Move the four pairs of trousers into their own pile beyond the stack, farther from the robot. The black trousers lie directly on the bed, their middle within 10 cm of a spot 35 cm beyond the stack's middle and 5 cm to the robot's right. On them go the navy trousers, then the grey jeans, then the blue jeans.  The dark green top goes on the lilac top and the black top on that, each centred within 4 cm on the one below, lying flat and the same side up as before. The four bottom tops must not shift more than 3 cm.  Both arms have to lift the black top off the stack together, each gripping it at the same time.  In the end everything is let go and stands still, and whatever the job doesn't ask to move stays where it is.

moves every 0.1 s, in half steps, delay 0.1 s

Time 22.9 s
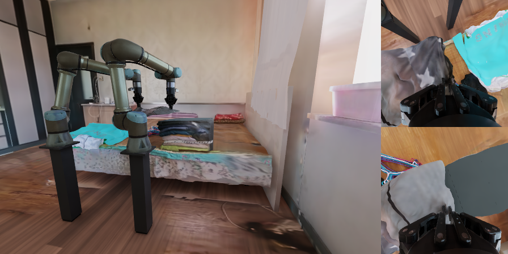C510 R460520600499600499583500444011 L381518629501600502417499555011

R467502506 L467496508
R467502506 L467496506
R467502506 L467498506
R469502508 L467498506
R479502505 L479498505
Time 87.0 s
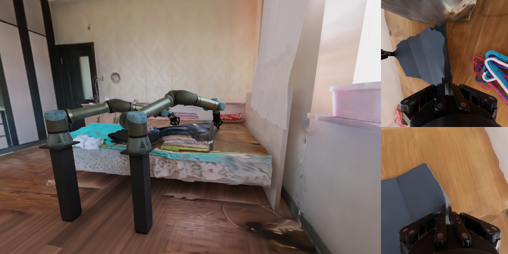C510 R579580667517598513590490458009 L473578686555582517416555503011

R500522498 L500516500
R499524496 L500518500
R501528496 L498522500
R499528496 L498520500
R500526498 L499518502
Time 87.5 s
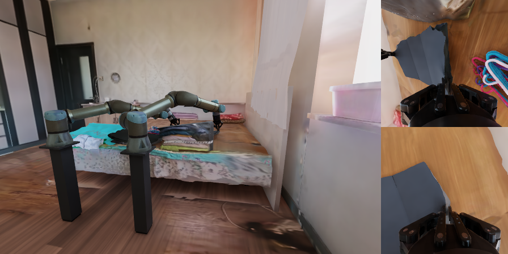C510 R579585667517598513590490458010 L473582686555582517416555503010

R500522498 L499516502
R500520498 L499512502
R501516498 L498510500
R500518498 L498512500
R500516498 L498512500
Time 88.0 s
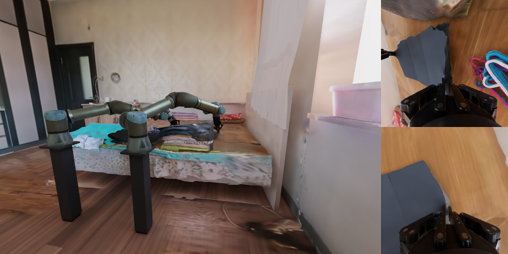C510 R579588667517598513590490458010 L472585687555582517416555503010

R500514500 L499508502
R500514498 L499506502
R500514498 L498508500
R500510498 L500504500
R500512498 L498506500
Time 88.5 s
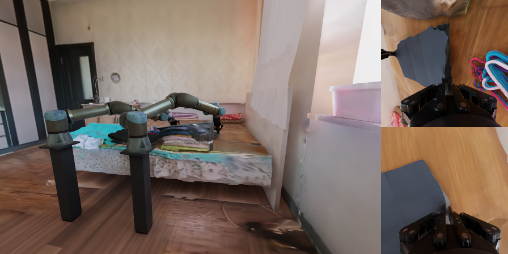C510 R580590667517598513590490458010 L472587687555582517416555503010

R500510498 L500504502
R500510498 L500504502
R500508498 L500504502
R500510498 L498502500
R500510498 L498504500
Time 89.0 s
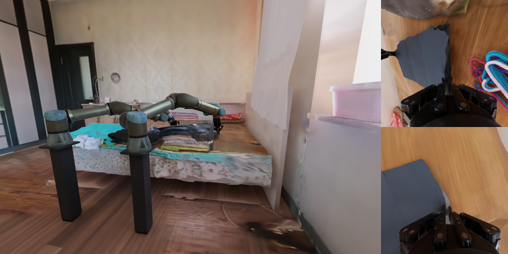C510 R580592667517598513590490458010 L472588687555582517416555503010

R500510498 L498504500
R500508498 L500498502
R500510498 L500500502
R500510498 L500502502
R500510498 L500504502
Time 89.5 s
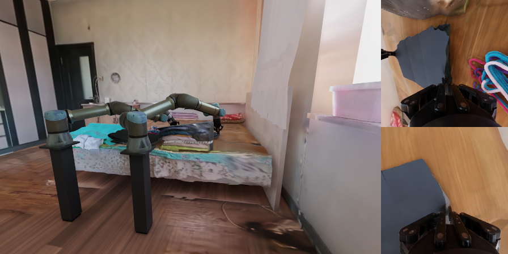C510 R580593667517598513590490458010 L472589687554582517416555503010

R500506498
R498506499
R498504499
R498504499
hold
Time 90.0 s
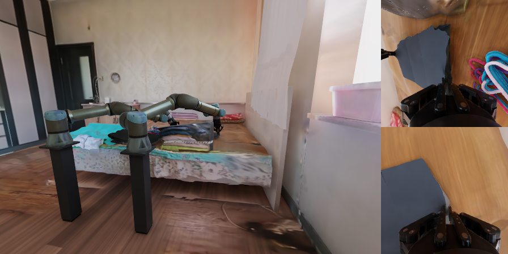C510 R580593667517598513590490458010 L472590687555582517417555503010

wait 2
R500500498500498500516 L500496500500500500518
R500496500500498500516 L500494500500500500518
R500462498500500500524 L491454498499502502533
R498428499500502500514 L484412496499502504521
R497406495499500504518 L483384482500506515517
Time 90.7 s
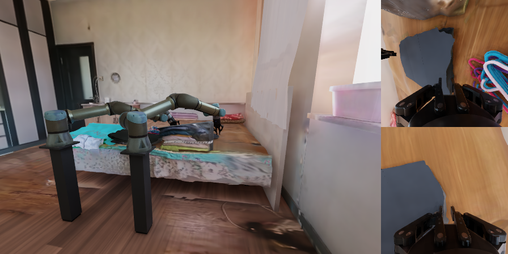C510 R579589666516598513591490459033 L470583687554583516416554504038

R496410491498498509510 L486388470501508522506
R492416477499496511509 L485398448501512527500
R488422462499496511500 L483402434500510523500
R485426450499496511500 L479408425500510523500
R484430446499496511500 L479410425500508523500
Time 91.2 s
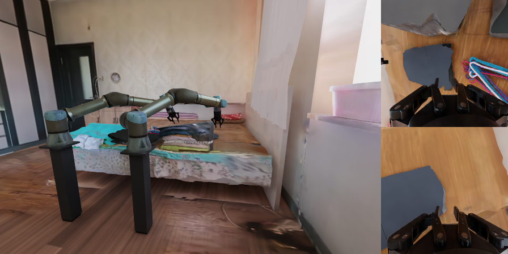C510 R577571660508599511592497462043 L466561675538591512408537510044

R491454465500498506500 L486440452500506515500
R497478486 L495472479
R502496501
hold
hold
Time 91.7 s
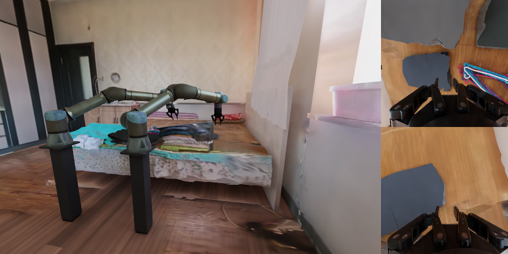C510 R576565655505599511593500462043 L464554670533594511406532512044

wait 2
R500494492
R505480472
R512458439
R515434405
R510422376
R498414354
R486412338
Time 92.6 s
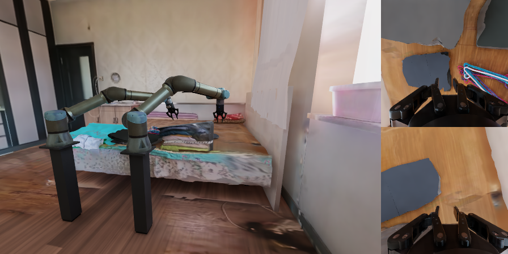C510 R577551629504599510593500462043 L464554670533594511406532512044

R469416326
R451424321
R433436325
R422448336
R415462352
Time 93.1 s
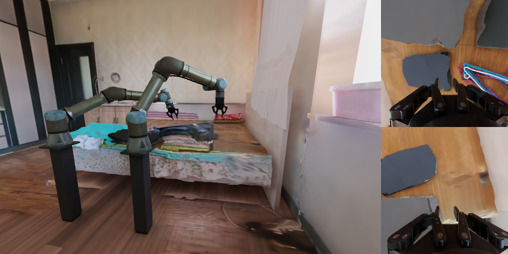C510 R565537593504599511593500462043 L464554670533594511406532512044

R416474371
R424486395
R440492424
R462496454
R483496482
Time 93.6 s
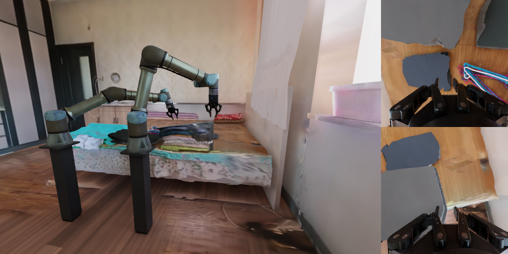C510 R550534571504599511593500462043 L464554670533594511406532512044

R495498495
hold
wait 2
L501500487500500502500
L500498451498502509500
L496494400498506515500
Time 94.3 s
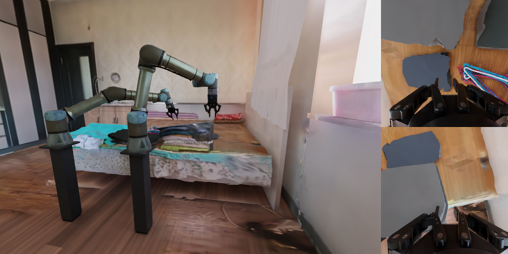C510 R549534570505599511593500462043 L464554664530595510405529513044

L486490353497510521500
L468488324499510527500
L449486315499512529500
L432488321500512531500
L428492343501512527500
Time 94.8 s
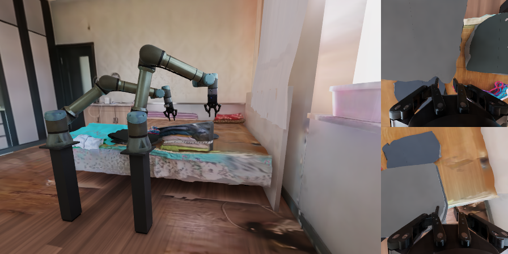C510 R549534570505599511593500462043 L454552624509599507403507521044

L434494378503508522500
L454498423503506514500
L480498468501502506500
L494500493
hold
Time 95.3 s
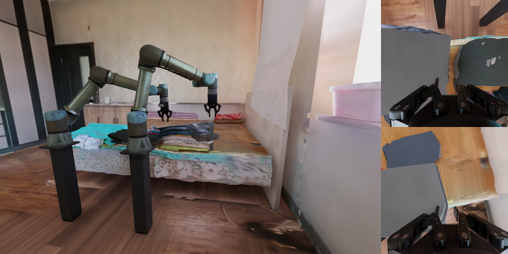C510 R549534570505599511593500462043 L447551611501600508403499525044

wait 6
R500502500 L500502502
R500504500 L500504502
R498504500 L499506502
R498506500 L499508502
R498506500 L496510501
R498506500 L498510500
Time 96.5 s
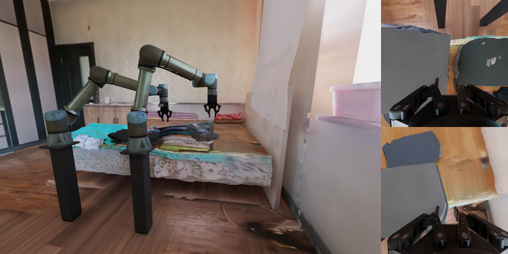C510 R549535570505599511593500462043 L446551612502600508403500524044

R498506500500502502500 L498510500
R498506500 L499508502
R498506500 L497510503
R500506500 L497510503
R498508500 L496510501500502500500
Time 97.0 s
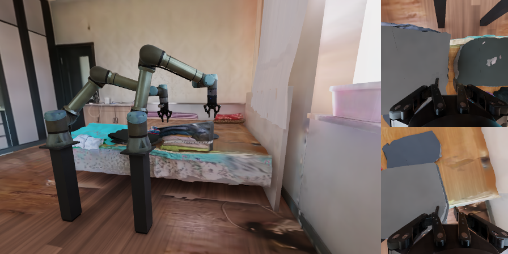C510 R548536570504599511592500462043 L446552612502600508403500525044

R498508500 L498510500
R498508500 L498510500
R498508500 L499506502
R498508500 L499506502
R498508500 L496508501
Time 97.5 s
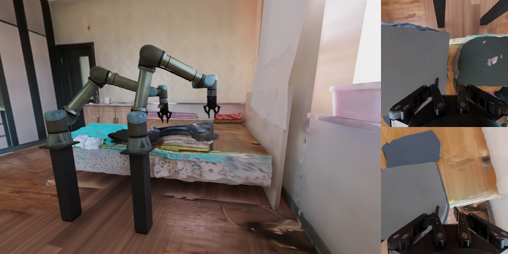C510 R548537570504599511592500462043 L446554613502600508403500525044

R498508500 L498508500
R498508500 L498510500
R498508500 L499508502
R498508500 L497510503
R498508500498502500500 L497510503
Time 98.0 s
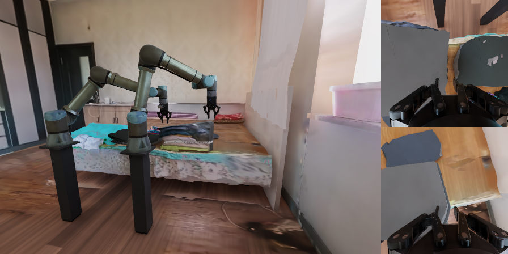C510 R547538571504599511592500462043 L445555613502600508403500525044

R498508500 L498510500500502502500
R498508500 L498510500
R500506500 L498510500
R498508500 L498510500
R500508498 L498510500
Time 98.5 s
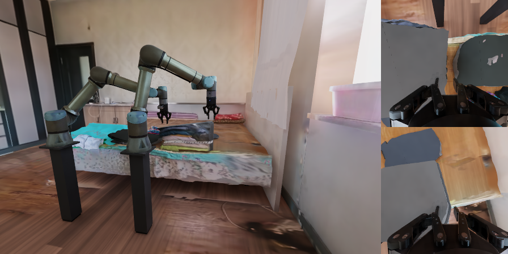C510 R547539571505599511592500461043 L445556613502600509403500526044

R500508500 L498510500
R502508500 L498510500
R500508500 L500512500
R500508500 L500510500
R500508500 L500510500
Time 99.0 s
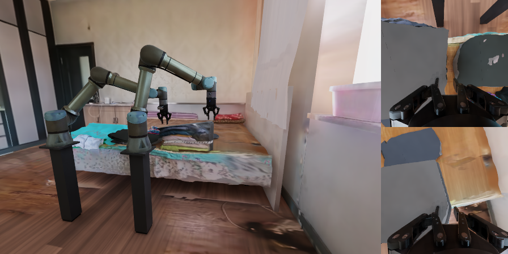C510 R547540571504599511592500461043 L445557614502600509403499526044

R502508500 L500510500
R500508500 L498510500
R500510500 L498512500
R500510500 L498510500
R500508500 L500510500
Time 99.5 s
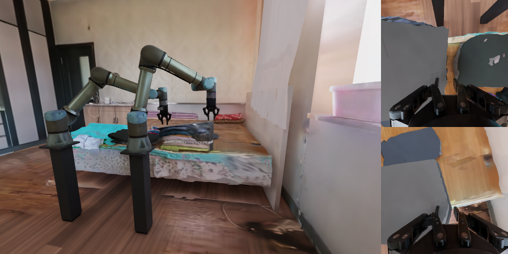C510 R547541571505599511592500461043 L445558614502600509403500526044

R500508500 L500510500
R500508500 L500510500
R502510500 L498510500
R500506500 L498508500
R500506500 L498510500
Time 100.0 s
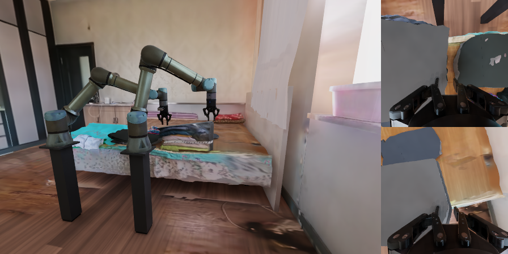C510 R547542571504599511592500461043 L445559614502600509403500526044

R500506500 L500510500
R500508500 L500510500
R500508498 L500510500
R500508498 L498510500
R502508500 L498510499
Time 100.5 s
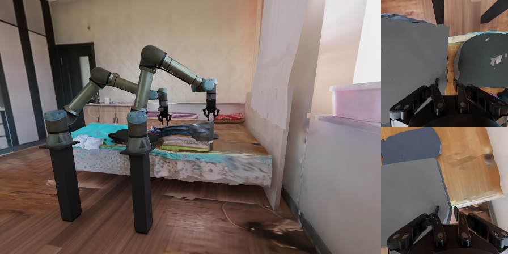C510 R547543571504599511592500461043 L445560614502600509403499526044

R502508500 L498510499
R502508500 L500508500
R500506500 L500508500
R500508500 L500510500
R500508500 L500510500
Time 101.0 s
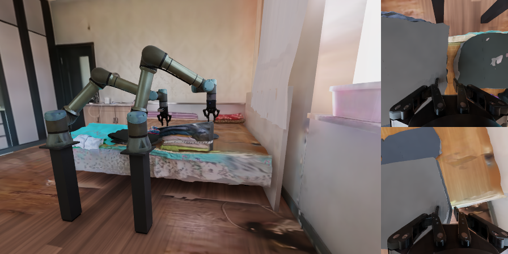C510 R547545571505599511592500461043 L445561614502600509403500526044

R500508500 L500510500
R500508500 L500510500
R500508500 L500510500
R500500500 L500500500
R500500500 L500500500
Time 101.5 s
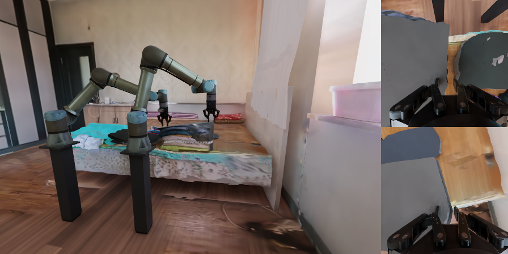C510 R547545572505599511592500461043 L445562614502600509403500526044

R500498500
hold
L500504500
L500504500
L500506500
L498508500
L498508500
L500500500
hold
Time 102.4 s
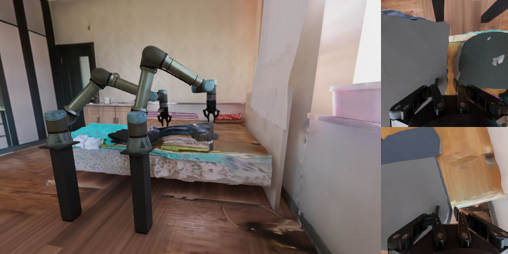C510 R547545572504599510592500461043 L445563614502600509403499526044

hold
hold
hold
hold
R500498500500500500460 L500502500500500500460
R500496498500500500460 L500500500500500500460
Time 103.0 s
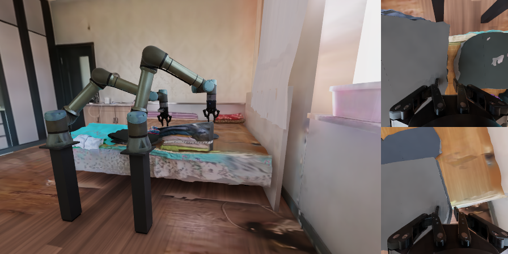C510 R547545572504599510592500461041 L445562614501600508403499526042

R500494498500500500460 L500498500500500498460
R500494498500500500475 L498498499500500500475
R498496499500500500487 L501496496500500498491
R498494499502500500487 L501494496500502498491
R500492498502500500487 L501492496500502498491
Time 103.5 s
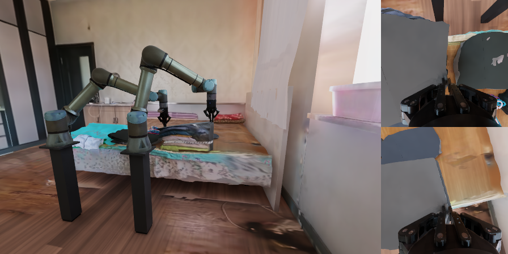C510 R547544571505599510592500461012 L445563614502600508403499526010

R500494500 L501492498
L501494498
L501494498
L501496498
L501496498
